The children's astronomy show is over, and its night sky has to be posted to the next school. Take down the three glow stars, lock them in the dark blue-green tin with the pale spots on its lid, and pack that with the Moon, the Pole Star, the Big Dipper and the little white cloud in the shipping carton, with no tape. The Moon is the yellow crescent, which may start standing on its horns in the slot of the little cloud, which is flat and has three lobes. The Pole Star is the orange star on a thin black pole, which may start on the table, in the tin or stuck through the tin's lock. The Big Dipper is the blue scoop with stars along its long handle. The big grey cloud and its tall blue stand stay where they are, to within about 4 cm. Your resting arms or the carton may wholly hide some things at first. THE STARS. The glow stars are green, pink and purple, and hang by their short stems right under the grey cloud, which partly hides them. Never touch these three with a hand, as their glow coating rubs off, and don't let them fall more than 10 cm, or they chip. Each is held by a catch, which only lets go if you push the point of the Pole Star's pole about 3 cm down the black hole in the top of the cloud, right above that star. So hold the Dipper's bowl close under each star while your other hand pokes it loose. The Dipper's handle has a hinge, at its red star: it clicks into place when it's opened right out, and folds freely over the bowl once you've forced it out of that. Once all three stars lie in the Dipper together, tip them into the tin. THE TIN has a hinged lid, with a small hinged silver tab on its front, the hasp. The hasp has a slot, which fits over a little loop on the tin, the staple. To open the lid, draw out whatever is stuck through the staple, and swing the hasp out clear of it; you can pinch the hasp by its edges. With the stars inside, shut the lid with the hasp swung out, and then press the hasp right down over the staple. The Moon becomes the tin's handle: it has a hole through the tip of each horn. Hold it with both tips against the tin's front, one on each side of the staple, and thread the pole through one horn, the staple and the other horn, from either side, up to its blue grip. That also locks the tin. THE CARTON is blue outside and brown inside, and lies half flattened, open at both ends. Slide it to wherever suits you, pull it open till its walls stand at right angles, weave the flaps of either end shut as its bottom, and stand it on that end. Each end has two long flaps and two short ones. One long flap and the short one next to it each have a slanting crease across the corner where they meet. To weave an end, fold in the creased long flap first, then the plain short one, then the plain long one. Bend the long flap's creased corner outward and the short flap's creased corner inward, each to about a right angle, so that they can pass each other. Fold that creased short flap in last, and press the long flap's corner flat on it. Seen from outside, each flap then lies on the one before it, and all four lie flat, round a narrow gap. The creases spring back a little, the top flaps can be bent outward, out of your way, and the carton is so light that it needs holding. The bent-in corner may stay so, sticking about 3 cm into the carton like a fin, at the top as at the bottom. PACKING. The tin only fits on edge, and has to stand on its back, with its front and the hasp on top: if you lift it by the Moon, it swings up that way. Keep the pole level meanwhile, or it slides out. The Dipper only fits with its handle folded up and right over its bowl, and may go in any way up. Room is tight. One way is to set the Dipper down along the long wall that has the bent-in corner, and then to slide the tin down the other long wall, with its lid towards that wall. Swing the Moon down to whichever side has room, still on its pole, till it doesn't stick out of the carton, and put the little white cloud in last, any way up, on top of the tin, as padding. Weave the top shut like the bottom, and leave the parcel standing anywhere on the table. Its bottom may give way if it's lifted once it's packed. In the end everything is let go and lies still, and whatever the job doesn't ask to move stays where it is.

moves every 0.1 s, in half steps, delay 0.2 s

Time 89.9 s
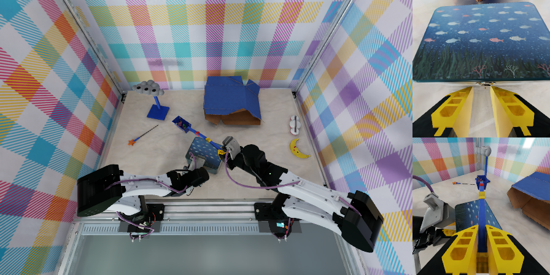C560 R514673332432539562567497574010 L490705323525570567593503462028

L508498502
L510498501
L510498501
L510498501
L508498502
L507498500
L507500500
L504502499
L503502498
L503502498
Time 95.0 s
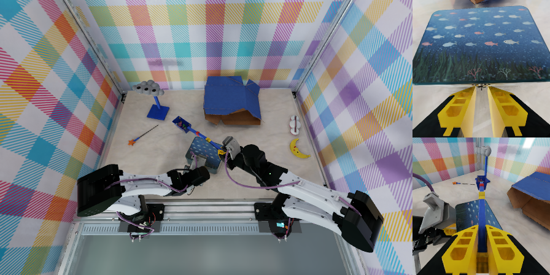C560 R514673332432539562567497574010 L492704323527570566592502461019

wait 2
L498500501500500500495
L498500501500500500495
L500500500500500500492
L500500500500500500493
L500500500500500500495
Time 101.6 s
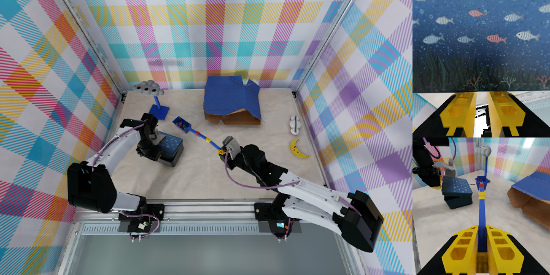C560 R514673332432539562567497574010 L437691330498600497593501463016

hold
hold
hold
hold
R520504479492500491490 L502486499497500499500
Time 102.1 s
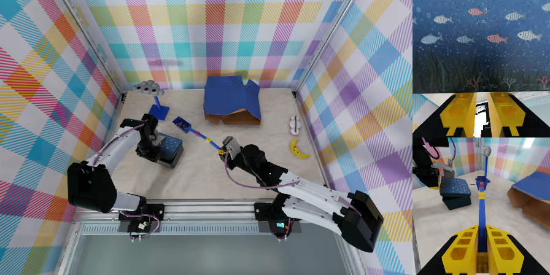C560 R514673332432539562567497574010 L436691328497600495593501462016

R541508460484500484490 L501470494493500500500
R554496447483498482490 L502460496493500500500
R555484446484498484490 L501460494493500500500
R551474447486498486490 L504464495491500501500
R550474445486498486490 L503464498491498501500
R550476442484496484490 L504466499491498501500
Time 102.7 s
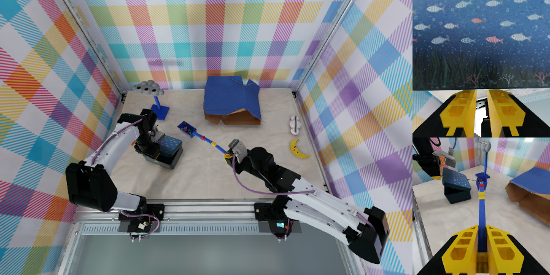C560 R523669325434545560567497575010 L437683330497600494593501462016

R552478441484496484490 L503468501491498501500
R547478437483490482490 L504472499491498501500
R542478431483484482490 L506472501489498502500
R529474425484474484490 L506474506489500502500
R520470419486466483490 L507476510491500504500
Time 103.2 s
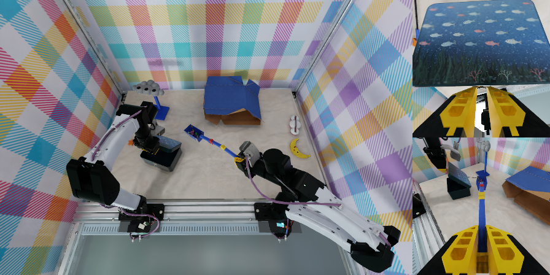C560 R531661317435549558566497575010 L438677332496600492593501462016

R502472421488458486490 L504486507494500502500
R488474421493454490490 L503494505
R474488429496460498490
R465500437498466501490
R474502457499478503490
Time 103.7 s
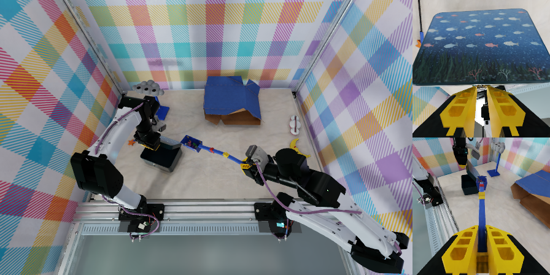C560 R532652305427553543550497587010 L439673334495599488592500462016

R483510475499490503490
R486518486498496501490
R483524490
R484522491498500501490
R488518496
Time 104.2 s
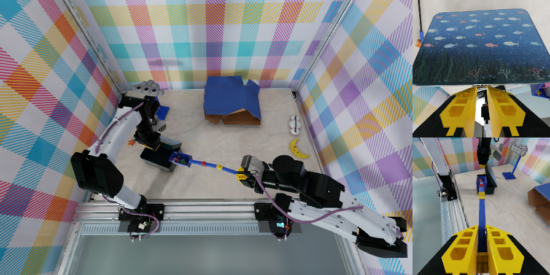C560 R527653298421552533537498593010 L439673334495599488592500462016

R490514499501504504490
R490514499501502504490
R487512499
R490510499
R493506500
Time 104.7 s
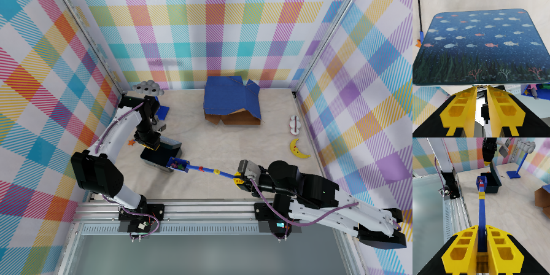C560 R525657295420552530535498594010 L439673334495599488593500462016

R496504505
R497504507
R496506505
R498506504
R498504504
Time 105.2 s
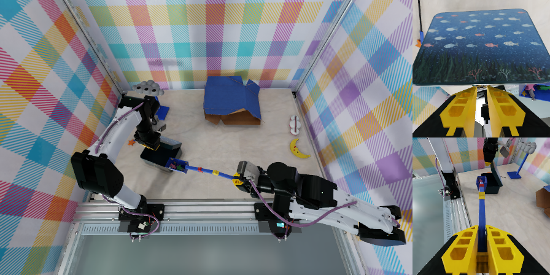C560 R524657295420551530535498594010 L439673334495599488593500462016

hold
hold
hold
hold
hold
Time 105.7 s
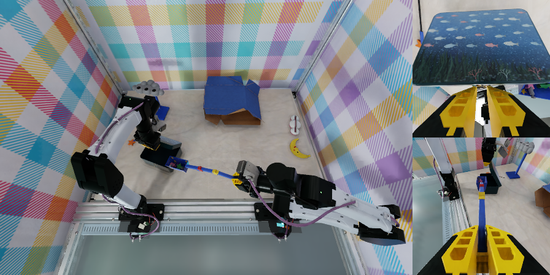C560 R524657295420551532536499593010 L439673334495599488593500462016

hold
R472500509502510506490
R443496519502520513490
R442496522500522514490
R435502525501524512490
R432504521501522512490
R445498515501516509490
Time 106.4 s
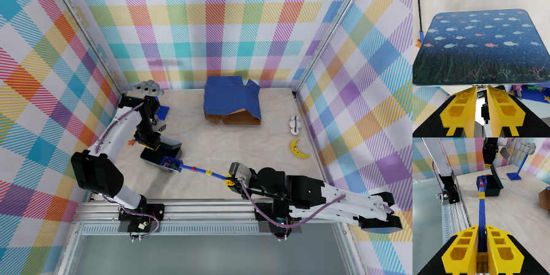C560 R516660296421549535541500591010 L439673334495599488593500462016

R437500514499514506490
R432500517498514504490
R445492515499512506490
R437480518493512512490
R428470522487512516490
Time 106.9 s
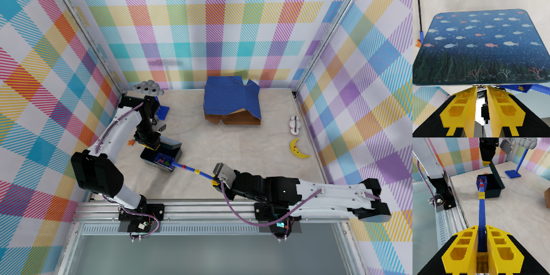C560 R505665297424552539546500589010 L439673334495599488593500462016

R440474519489510512490
R439480527479510519490
R441488535468512524490
R443492541457514529490
R447492533451512531490
